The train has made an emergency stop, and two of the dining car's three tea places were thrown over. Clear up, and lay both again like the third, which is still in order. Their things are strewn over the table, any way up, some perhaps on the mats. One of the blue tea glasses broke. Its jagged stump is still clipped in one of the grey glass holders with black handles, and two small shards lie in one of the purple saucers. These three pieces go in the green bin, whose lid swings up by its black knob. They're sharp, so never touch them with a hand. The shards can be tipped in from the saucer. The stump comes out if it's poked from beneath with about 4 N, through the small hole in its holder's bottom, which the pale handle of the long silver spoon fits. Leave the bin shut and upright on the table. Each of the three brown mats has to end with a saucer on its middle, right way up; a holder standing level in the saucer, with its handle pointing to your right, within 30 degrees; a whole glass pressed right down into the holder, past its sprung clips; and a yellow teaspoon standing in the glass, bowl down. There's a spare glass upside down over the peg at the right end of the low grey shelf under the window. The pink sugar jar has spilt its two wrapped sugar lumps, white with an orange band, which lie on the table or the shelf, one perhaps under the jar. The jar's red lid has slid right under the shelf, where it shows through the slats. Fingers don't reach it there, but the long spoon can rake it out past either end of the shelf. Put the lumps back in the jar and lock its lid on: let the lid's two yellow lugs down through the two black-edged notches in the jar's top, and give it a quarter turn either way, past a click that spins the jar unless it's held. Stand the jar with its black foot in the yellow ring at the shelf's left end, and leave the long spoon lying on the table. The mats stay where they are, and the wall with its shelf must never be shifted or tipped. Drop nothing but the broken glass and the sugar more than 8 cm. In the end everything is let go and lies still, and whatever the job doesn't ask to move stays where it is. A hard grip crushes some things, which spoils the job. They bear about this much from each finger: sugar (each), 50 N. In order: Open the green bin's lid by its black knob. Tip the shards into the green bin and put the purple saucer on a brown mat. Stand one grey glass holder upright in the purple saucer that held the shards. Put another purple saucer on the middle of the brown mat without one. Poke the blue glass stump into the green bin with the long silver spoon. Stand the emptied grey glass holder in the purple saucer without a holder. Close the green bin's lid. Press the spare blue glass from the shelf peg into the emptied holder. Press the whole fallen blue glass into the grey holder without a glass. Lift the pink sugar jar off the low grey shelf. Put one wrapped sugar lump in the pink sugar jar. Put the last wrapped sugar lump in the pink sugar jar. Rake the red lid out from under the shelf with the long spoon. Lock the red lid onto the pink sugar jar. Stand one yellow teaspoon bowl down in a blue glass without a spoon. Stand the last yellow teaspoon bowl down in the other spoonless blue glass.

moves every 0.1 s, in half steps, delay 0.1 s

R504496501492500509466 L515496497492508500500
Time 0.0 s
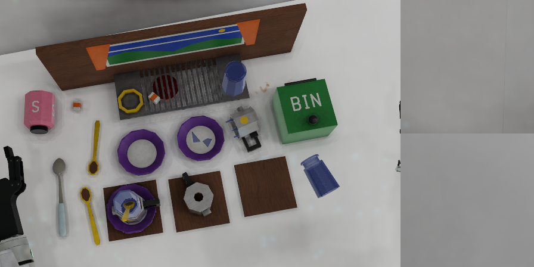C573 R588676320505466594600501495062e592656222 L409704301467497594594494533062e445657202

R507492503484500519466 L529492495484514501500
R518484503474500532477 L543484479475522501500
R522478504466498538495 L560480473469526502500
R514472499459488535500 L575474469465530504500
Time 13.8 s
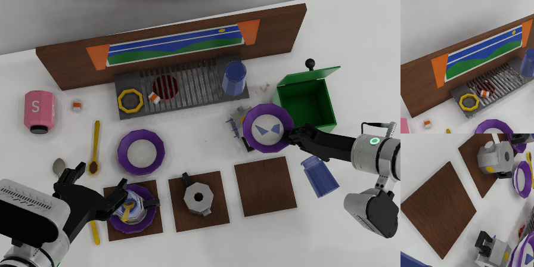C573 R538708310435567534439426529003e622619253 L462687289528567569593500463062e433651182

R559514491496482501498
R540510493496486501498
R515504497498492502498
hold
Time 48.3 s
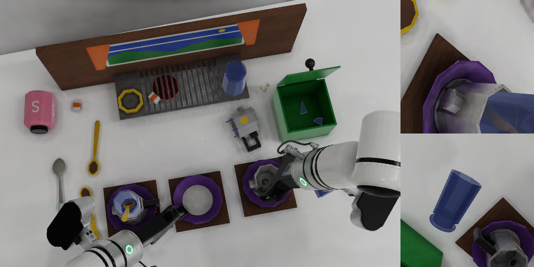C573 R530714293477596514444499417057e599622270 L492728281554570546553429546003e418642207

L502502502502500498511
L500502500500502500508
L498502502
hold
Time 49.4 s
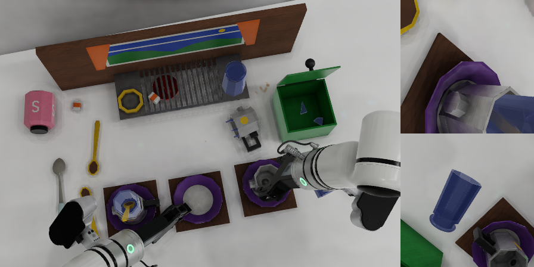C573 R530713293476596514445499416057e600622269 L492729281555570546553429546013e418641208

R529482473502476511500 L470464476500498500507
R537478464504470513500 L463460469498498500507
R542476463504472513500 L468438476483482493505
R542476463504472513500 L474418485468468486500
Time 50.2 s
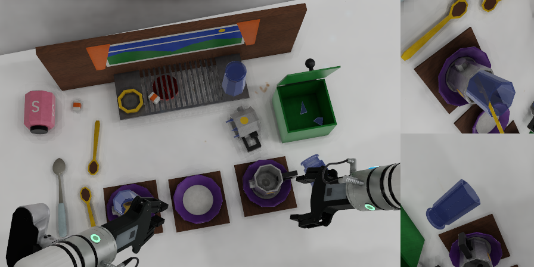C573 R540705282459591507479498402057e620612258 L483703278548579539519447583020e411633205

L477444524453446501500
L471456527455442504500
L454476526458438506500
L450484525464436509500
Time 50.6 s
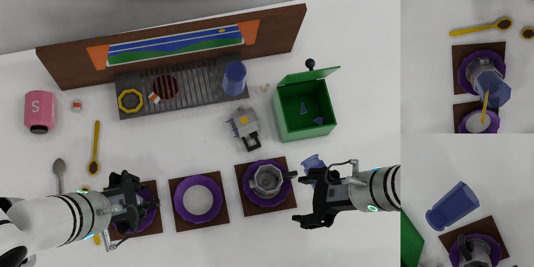C573 R540705282458591507479498402057e621611258 L476693283533591527477480595020e413627224

L441502522466432510500
L439512521470432511500
L432526516473432511500
L428534515478432510500
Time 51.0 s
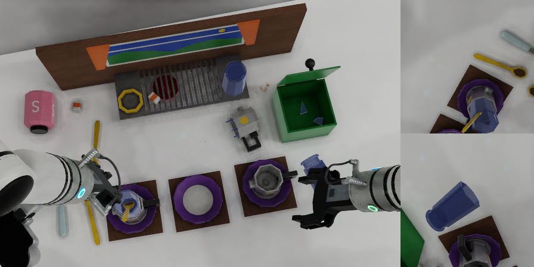C573 R540705282458591507479498402057e621611258 L463694287514598516432498573020e417622235

L425546510482434509500
L423552510484434507500
L426560506485436503500
L429566507489440504500
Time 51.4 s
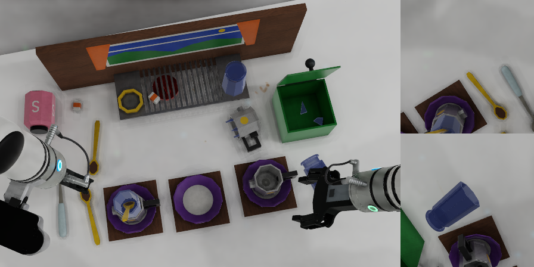C573 R540705282458591507479498402057e621611258 L446704289503600507405501531020e420624238

L444566506491448502500
L455564502494456501500
L475552503496466499500
L489540502496478499500
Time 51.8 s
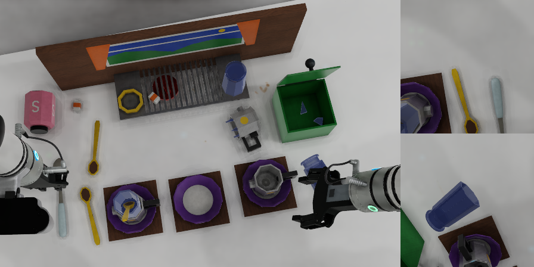C573 R540705282458591507479498402057e621611258 L434716290499600501400499494020e423627239

L502522502498490498500
L506508503
L506502503
L504502501
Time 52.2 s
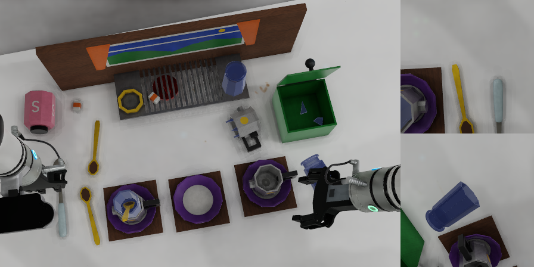C573 R540705282458591507479498402057e621611258 L433720290500600499401500487020e425628239

L504500503
L506500503
L504502501
hold
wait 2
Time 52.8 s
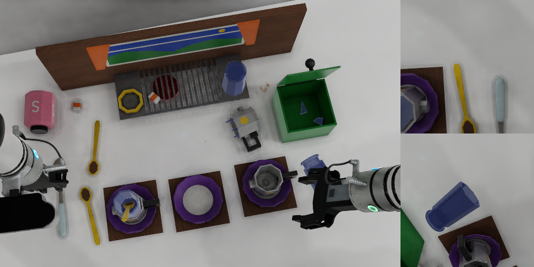C573 R540705282458591507479498402057e621611258 L433720290500600500401500487020e426628240

hold
L500514500
L500528500
L500538498
L500540498
L500536498
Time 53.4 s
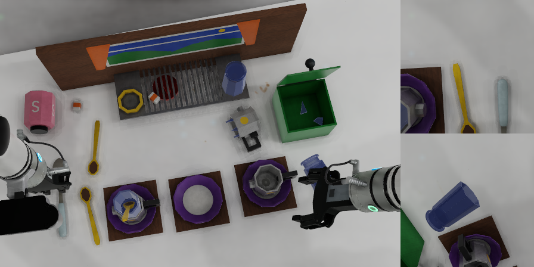C573 R540705282459591507479498402057e621611258 L433726291500600500401500487020e428630240

L500530500
L502522502
L502518502
L500512500
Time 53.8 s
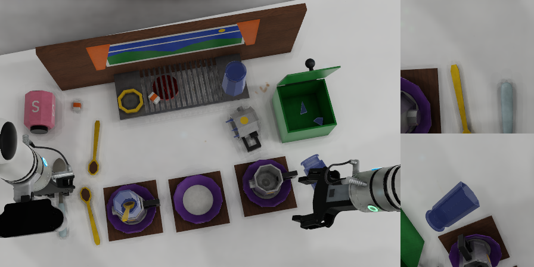C573 R540705282459591507479498402057e621611258 L433731290501600500401501487020e430632241

L498508500
L498506500500500502493
L498506500500500502493
L500508500500500500490
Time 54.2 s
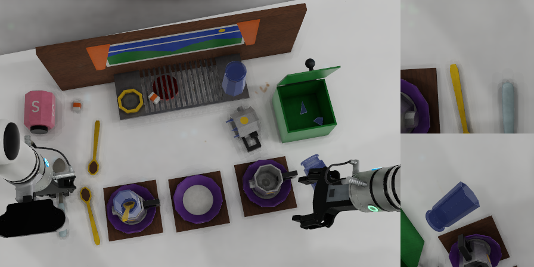C573 R540705282459591507479498402057e621611258 L433733291500600500401500487016e431632241

L502508498500502500494
L502506498500500500490
L505504497500500500494
L505504497500500500495
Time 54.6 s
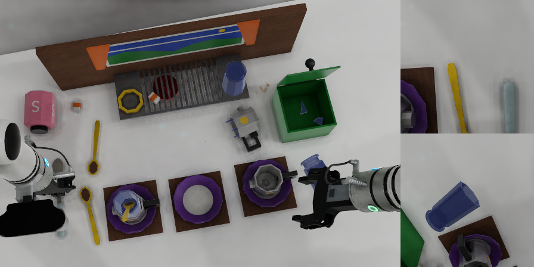C573 R540705282459591507479498402057e621611258 L433733291499600500401499487006e432632241

L505504497500500498495
L503504496500500498495
L503504496
L503504496
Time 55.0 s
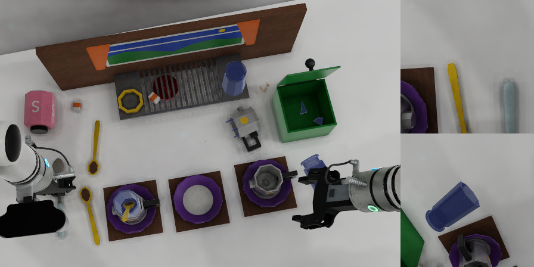C573 R540705282459591507479498402057e621612258 L433733291499600501401499488006e431632241

L503504496
L503504496
L503504496
L503504496
L503504496
L503504496
L503504496
L503504496
L503504496
L503504496
L503504496
R494506511500514500494 L503486496
R485510524500528500494 L503470496
R470512539502540500500 L496448499
R461514554504550501500 L492436499
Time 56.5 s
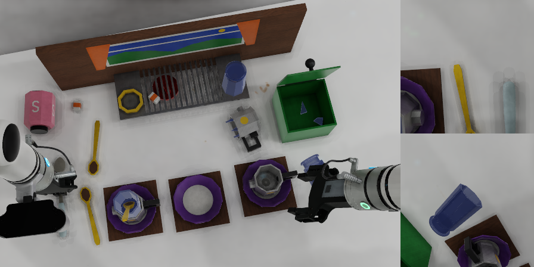C573 R539707286461591514463498407053e619616258 L434729291501600500401501488006e429631240

R456512563507556503500 L492442500
R456510571511562506500 L490454498
R460520564511552508500 L494476499
R464534552507538507500e444554496 L494492499
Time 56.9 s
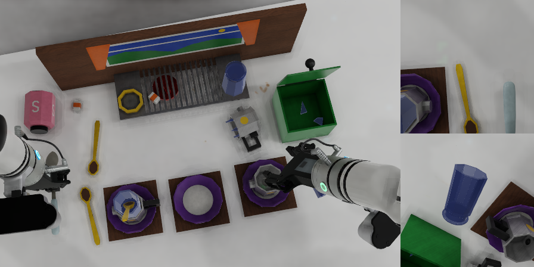C573 R531710300468588534428501431052e609629258 L434719291500600501401500488006e425628239

R475536536503522505500e460532499 L496498499
R480530521504508503500 L496498499
R490518508 L496498499
R496508499 L496498499
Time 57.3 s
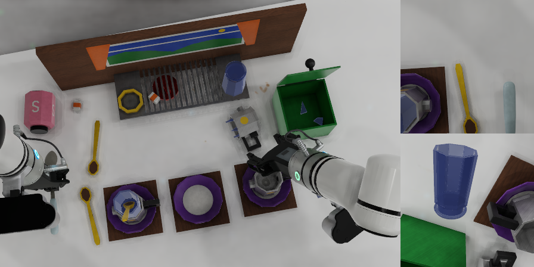C573 R527716307471586541418500442052e602637257 L434719291500600501401500488006e425628239

R500500500
hold
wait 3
R495514505
R492526513
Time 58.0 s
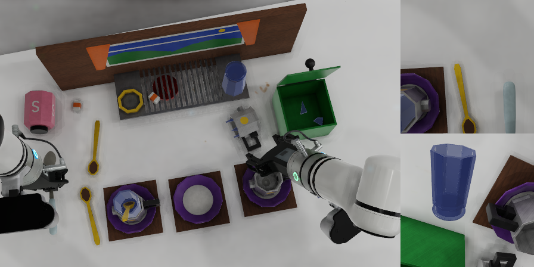C573 R527717307471586542418500443052e601637257 L433719291500600500401500488006e425628239

R487534516
R485536517
R485534515
R487530516
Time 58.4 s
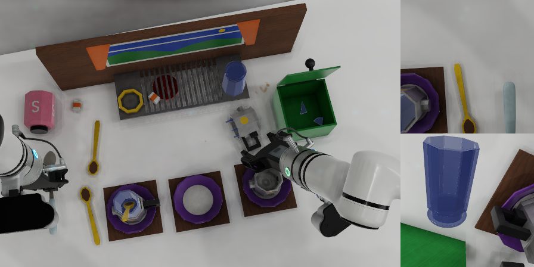C573 R525724310471586541418500443052e597639257 L433719291500600500401500488006e425628239

R490522512
R491516506
R493508503500500500476
R496504501500500500476
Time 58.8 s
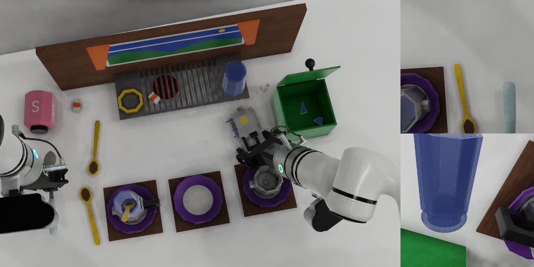C573 R523728312471586541418500443048e594641257 L433719291500600500401500488006e425628239

R498500502500500500485
R498500502500500500494
R498500502500500500466
R498500502500500500466
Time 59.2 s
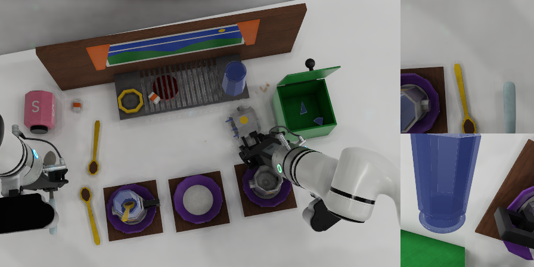C573 R523728312471586541418500443034e594641257 L433719291500600500401500488006e425628239

R500500500500500500467
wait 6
R500482500 L518486503
R500466500 L535474509502502500495
R503444505508490487490 L556458519509510498495
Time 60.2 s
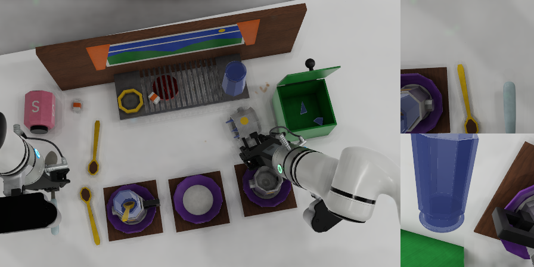C573 R523726312472587541418500443034e594640258 L436717291500600500401500487006e425627239

R509432504517482473490 L565450520513516494495
R518434503525472464490 L573446522516518493495
R526442501528466458490 L574448520516518493495
R536450505533466455490e480460539 L575448522518520493495
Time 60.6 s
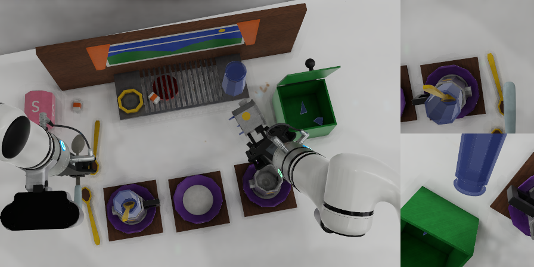C573 R527715311483586548429523433034e592635263 L450707295505599509400505498006e424626240

R533452506534464458490e477458538 L577448523518520491495
R539454511538464458490 L579450523518522491495
R541454512540464463490 L581450523520522492495
R545458510538468469490e468442541 L585452524520520492495
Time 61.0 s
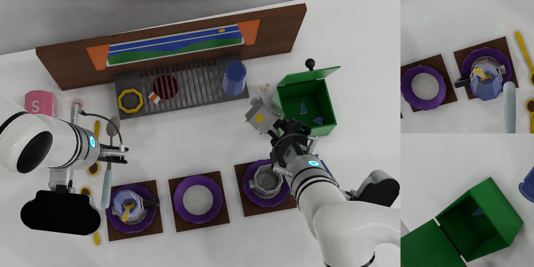C573 R535706312494575565460558429034e588628270 L465696300512597521401510513006e425625241

R550458515542472473490e411406565 L587452524520522492495
R553452532546476480490 L589454527520522490495
R545452533549482491490 L589456527520522490495
R545466531545494500490e417538476 L589458525522524490495
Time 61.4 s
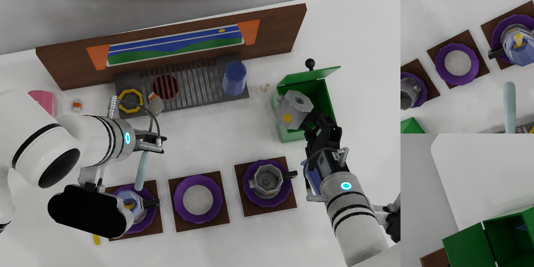C573 R548699314493554584481581445034e574618276 L482687305522592531405513529006e427625243

R545478529544504506490 L591458525522524490495
R546502525537514511490 L591460523520524490495
R543522520530520514490 L593462524522524490495
R524528513519514510490e478556455 L595464524522524490495
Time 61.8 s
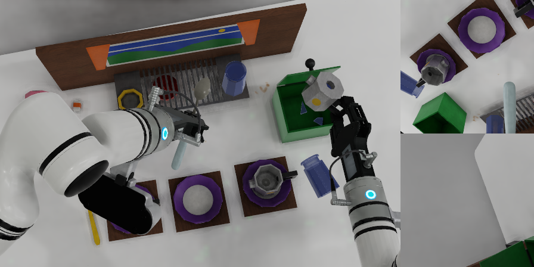C573 R559697321497528596474593472034e566629270 L499678310534585540413513547006e432625246

R509532504509506504490e466536463 L596466522520524490495
R493516503 L595468524520524490495
R496504499 L596472522522524490495
L596474522522524490495
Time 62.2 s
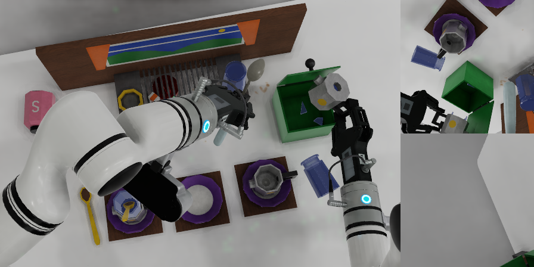C573 R561702321501522598471593479034e563637264 L517671316547575546423509563006e438627249

R500496502e476498496 L596476522520524490495
R500496502e472496495 L598478522521524488495
R493496503 L600482521521524488495
R500496502 L600486519519524487495
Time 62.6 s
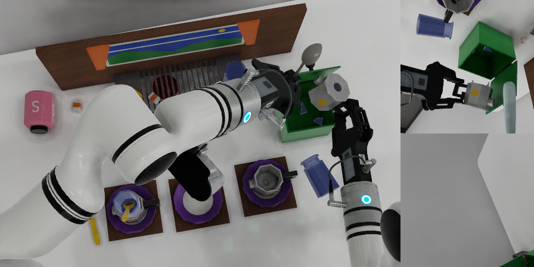C573 R561702321501522598471593479034e560637263 L536667321560564548436503577006e445628251

L600488519518524489495
L600494521518524489495
L602498519521524488495
L594510518517520487495
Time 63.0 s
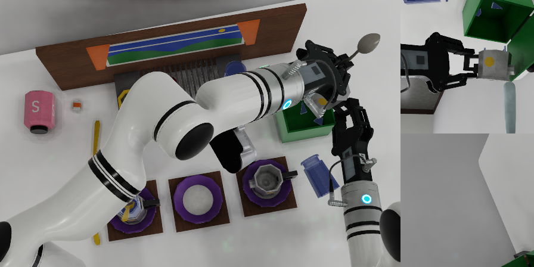C573 R561701322501521598470593480034e560637263 L555665326572553545451493587006e456628253

L589518515512518488495
Re488498498 L556528506503508493495e557492500
Re488498498 L531536496
L510520500
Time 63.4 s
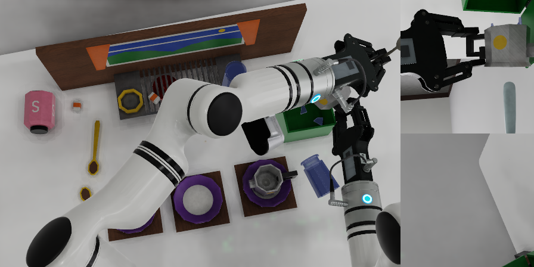C573 R561701322501521598470593480034e559636263 L568669329579545541459488591006e469628254

L506506499
L504498499
hold
hold
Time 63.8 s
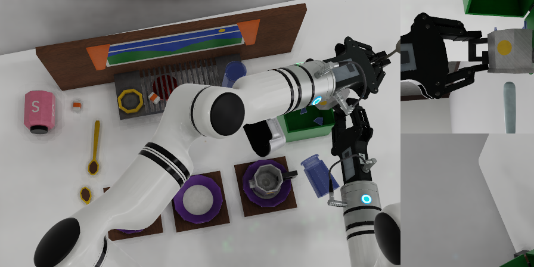C573 R561701322501521598471593480034e558636263 L568671330579545541459488591006e470628253

hold
hold
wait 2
R500502502500496498490 L496502499503498496495
R499504504503492494490 L492502500503496494495
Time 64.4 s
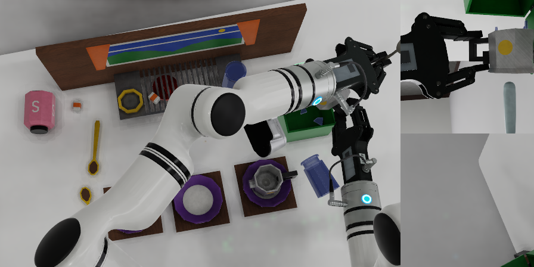C573 R561701322500521598471593480034e559637263 L569670330579544542459488590006e470629253

R497508506504484489490 L480510500504492491495
R497510507505476485490 L471508503505486485495
R496512509508470481490 L463514503506484481495
R496514509508466477490 L459514502508482477495e468556451
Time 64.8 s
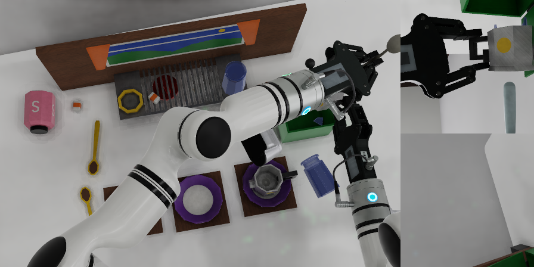C573 R560703323488518598482596480034e561639261 L565671330580535549452488587006e466636248

R499514508508470479490 L461514503504482476495e479550451
R500510508507474483490e512522478 L463512503502482480495
R501508506504482489490e500516480 L477506502501488486495
R496506501501488492490 L491506496500494490495
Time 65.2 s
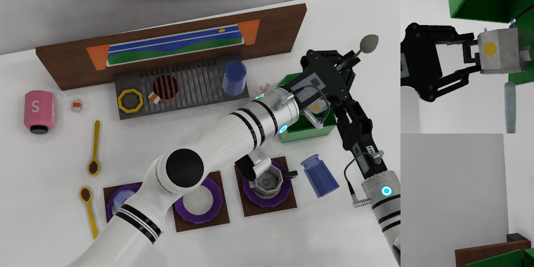C573 R560705325471516594499599483034e565643258 L558672331577521559441490580006e462646239

R498504500501494496490 L496504497499498494495
L496506499
hold
hold
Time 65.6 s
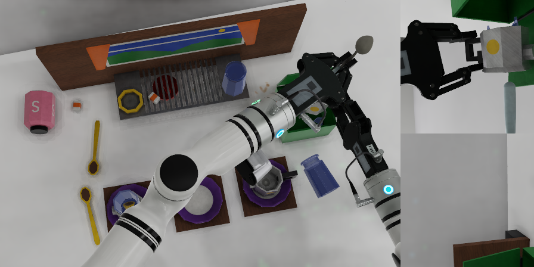C573 R559705325468516593502599484034e566644256 L557673331577519561440492579006e463647237

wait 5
L500502500498506498495
L498504500495512493495
L500504498494514491495
L505502497496514491495
